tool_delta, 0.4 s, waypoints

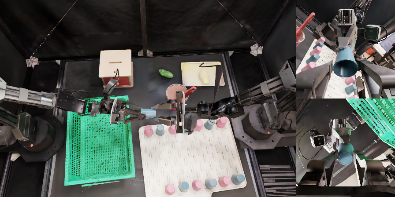R 5 746 312, -100 1 -3, 2 71 -71, 31. L -34 742 308, 99 12 -8, 3 -70 -71, 41. Camera 968, -2 90 44, 100 2 0

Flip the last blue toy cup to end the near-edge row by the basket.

R489514486493499502494 L500502466506500508511
